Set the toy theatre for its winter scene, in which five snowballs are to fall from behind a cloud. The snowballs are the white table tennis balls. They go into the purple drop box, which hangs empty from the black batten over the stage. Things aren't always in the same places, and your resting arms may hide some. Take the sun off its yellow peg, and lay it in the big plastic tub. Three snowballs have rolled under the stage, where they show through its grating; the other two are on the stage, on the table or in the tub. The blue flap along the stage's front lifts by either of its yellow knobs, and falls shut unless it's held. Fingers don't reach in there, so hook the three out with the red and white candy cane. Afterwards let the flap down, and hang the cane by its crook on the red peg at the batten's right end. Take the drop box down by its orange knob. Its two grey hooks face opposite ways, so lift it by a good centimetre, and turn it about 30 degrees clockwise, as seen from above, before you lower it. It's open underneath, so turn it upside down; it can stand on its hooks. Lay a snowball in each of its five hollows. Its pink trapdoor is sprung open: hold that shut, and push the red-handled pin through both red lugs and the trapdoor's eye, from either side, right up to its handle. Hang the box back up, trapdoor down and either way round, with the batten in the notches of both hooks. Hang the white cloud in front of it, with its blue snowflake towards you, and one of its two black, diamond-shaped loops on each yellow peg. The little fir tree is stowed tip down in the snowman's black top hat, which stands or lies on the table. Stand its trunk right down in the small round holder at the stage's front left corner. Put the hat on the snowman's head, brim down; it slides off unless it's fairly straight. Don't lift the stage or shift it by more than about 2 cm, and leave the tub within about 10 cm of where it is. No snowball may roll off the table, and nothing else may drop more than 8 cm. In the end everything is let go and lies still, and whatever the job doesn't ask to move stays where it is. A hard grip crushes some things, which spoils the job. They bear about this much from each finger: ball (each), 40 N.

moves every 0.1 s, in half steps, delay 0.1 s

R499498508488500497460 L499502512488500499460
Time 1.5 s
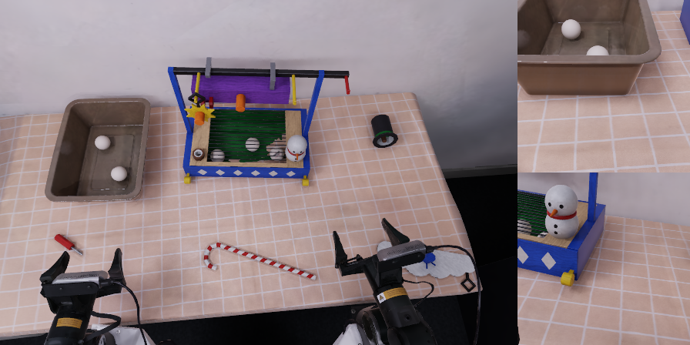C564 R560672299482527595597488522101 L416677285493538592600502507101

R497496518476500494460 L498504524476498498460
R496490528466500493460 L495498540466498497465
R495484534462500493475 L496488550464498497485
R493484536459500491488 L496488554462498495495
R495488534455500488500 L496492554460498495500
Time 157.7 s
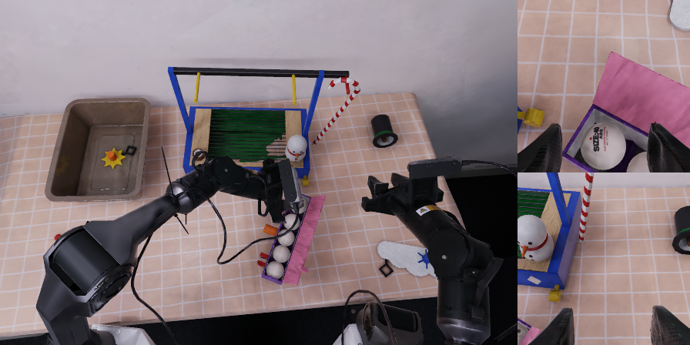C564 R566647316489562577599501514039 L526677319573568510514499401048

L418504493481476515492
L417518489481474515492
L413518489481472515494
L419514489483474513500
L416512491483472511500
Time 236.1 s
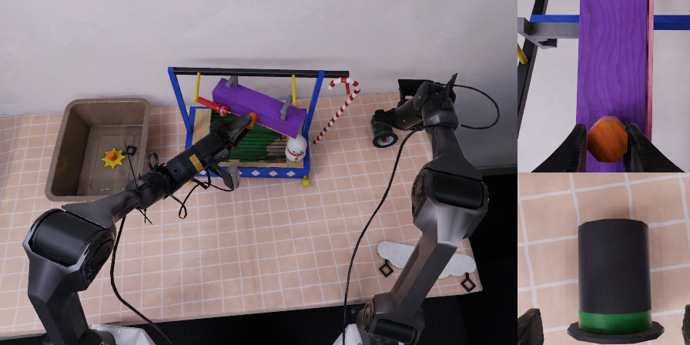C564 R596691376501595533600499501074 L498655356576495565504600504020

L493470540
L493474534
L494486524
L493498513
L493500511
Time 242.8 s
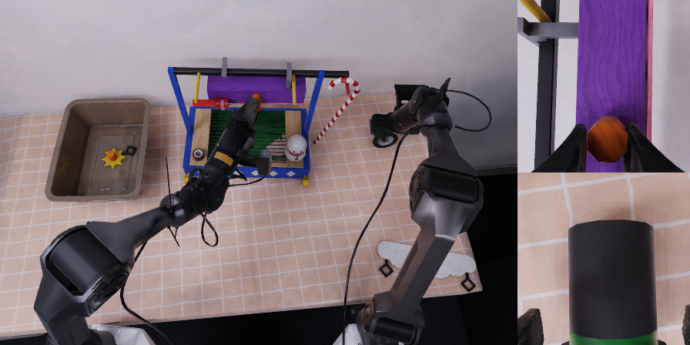C564 R597699377501595531600499501074 L501646361541493591503600506020

R498518520506498498500
R498514520506498500500
R497510514
R495508514
R495508516506498500500
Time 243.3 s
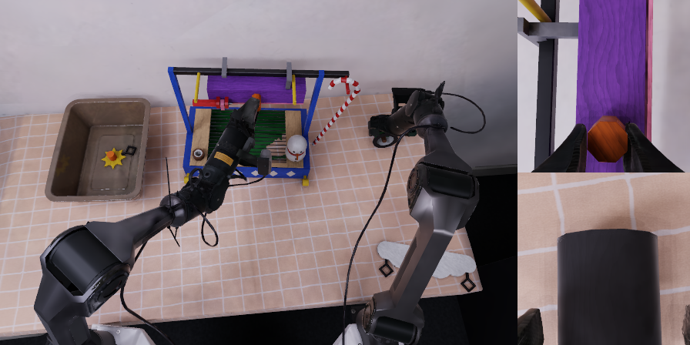C564 R597703379501595531600499501074 L501646361541493591503600506020

R495510518506498500500
R495508516506498500500
R495502514506498500500
R495496514506498500500
R493496511
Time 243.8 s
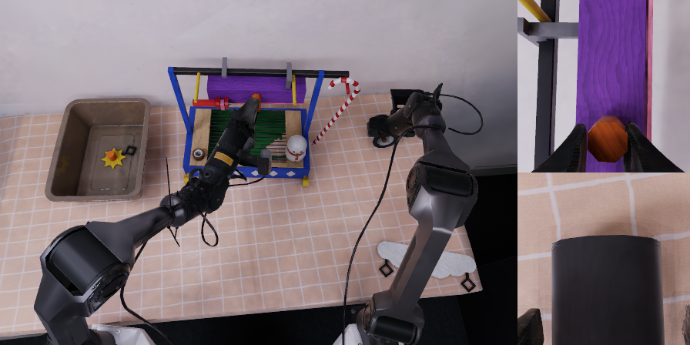C564 R598705380501595532600498501074 L501646361541493591503600506020

R493496511
R493496509504500500494
R496498506502500500494
R498500502502500500488
R498500502500500500488
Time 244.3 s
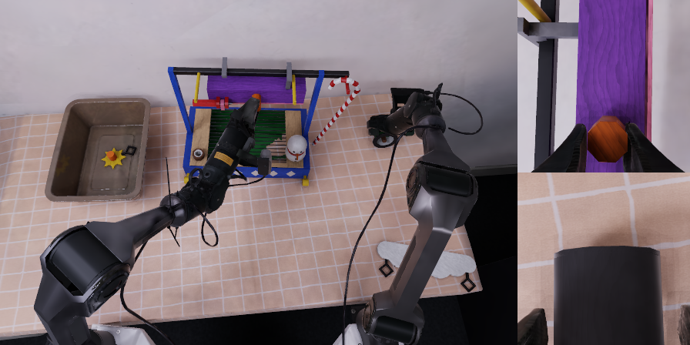C564 R598705381501594534600499501066 L501646361541493591503600506020

R498500500500500500488
R498502498500500500488
R500502498498500500488
R500502498498500500488
R500500498500500500494
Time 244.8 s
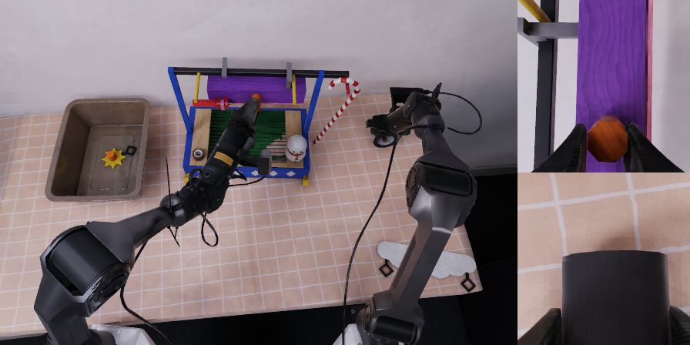C564 R597705382501594534600499501052 L501646361541493591503600506020

R502500498500500500494
R500502498498500500494
R500502498500500500504
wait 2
R496472494 L498500500502502500526
R495442492498498500500 L500500500502502500526
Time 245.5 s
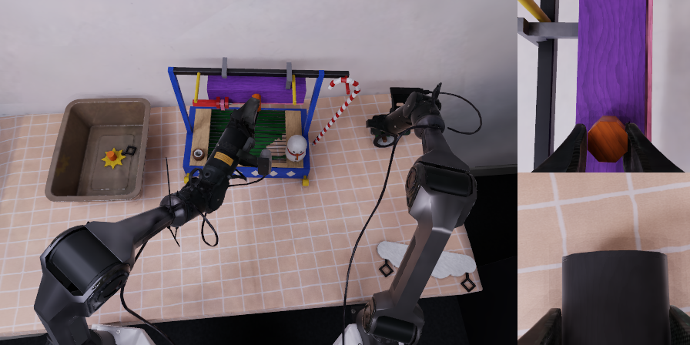C564 R597705382501594534600499501052 L501646361541493591503600506020

R495432490 L498500500500500500520
R476432476500488498500 L486506479
R459442459502480498500 L473508458
R444454443502472498500 L465510441
R459470461502478500500 L473506456
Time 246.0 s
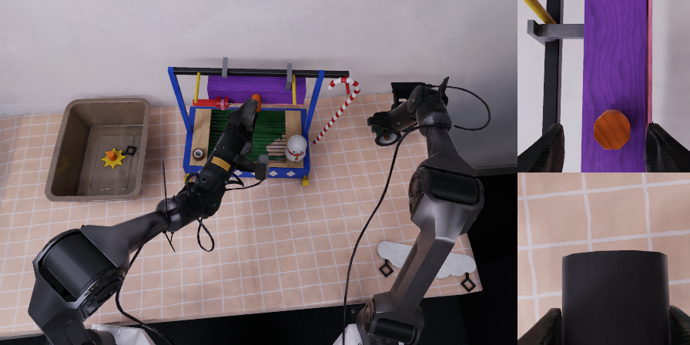C564 R593695376499595532600499508052 L500646356542492590502600507045

R457480464504478500500 L467504461490500497500
R451488458504476498500 L455504458480500494500
R442492447504472498500 L444508451474500494500
R453492460506478498500 L455514462476500496500
R451492462506476500500 L452518470474500496500
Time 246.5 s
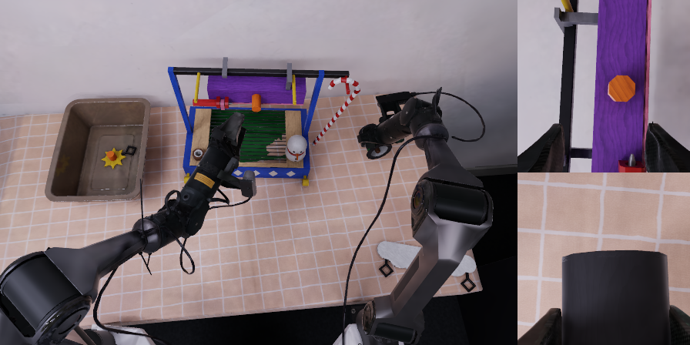C564 R583694365493595530597499525052 L493644346543497590505600501045

R447492456506474500500 L448518474470498496500
R442492447506472500500 L442516473466498495500
R453492460504478500500 L454516478472498496500
R451492460504476498500 L452518476470498496500
R447494456506474498500 L448520472468498495500
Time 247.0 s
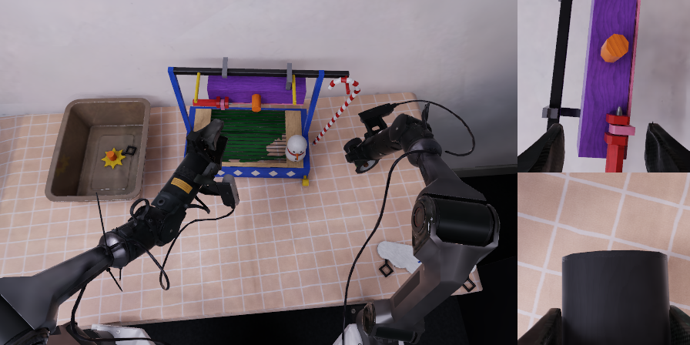C564 R572694355487595529591500541052 L483643341542509590510598485045

R440496445506470500500 L440518467466496493500
R453494458504478500500 L454518472472496496500
R453494458504478500500 L452520472472494496500
R448494454504476500500 L446520470470492494500
R440496445504472500500 L439520465469490491500
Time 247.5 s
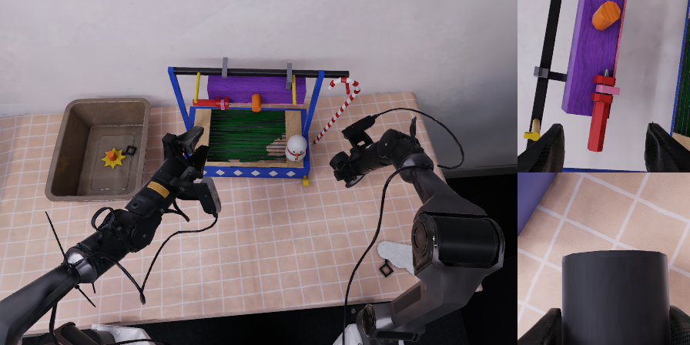C564 R563695346482595527583500555052 L474643336541521589515595471045

R451496458504476500500 L450520472472492494500
R451496458504476500500 L450520470473490492500
R448496454504476500500 L444518467471490492500
R440498445504472500500 L439518463469488491500
R453498456504478500500 L452520470472490494500
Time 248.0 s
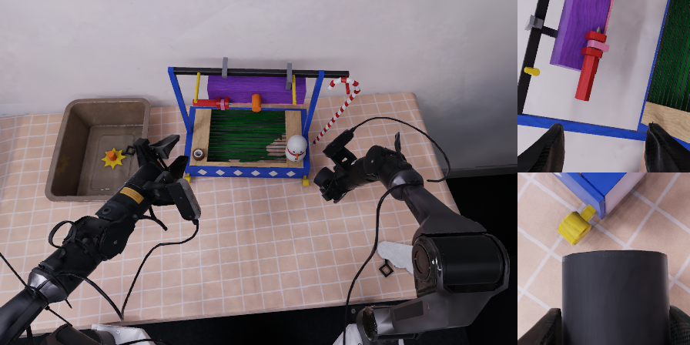C564 R552695335478595523572500570052 L463643331537532587523588458045

R453498456504478502500 L452520468473488492500
R448498452504476502500 L449518466473486490500
R440498445504472502500 L443514463471484490500
R451496456504478500500 L456514470477488492500
R451498456504478500500 L475512482484492497500
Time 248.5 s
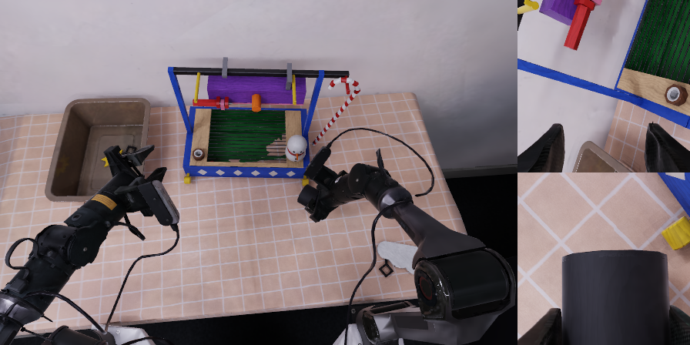C564 R540696322473594519556500583052 L451643324530544584534578447045

R448498452504476500500 L491508491492496497500
R442500443502472500500 L496504496494498498500
R456498454502478502500 L498504498
R454500454502478502500 L498504496
R450502452502478502500 L498502498
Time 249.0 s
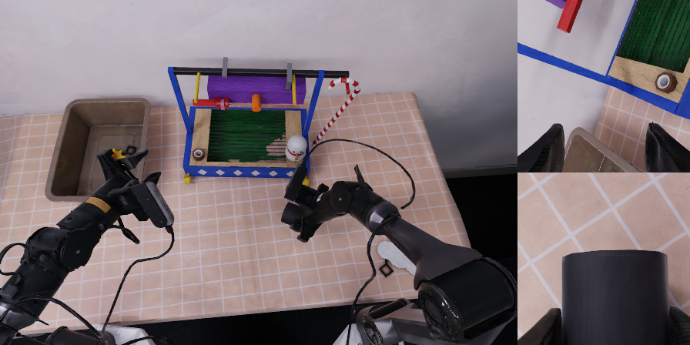C564 R529697312470594514540500591052 L449644323529548583536575445045

R448502452502478502500
R459500463502484502500
R472510476502490502500
R481518484502494502500
R485524489
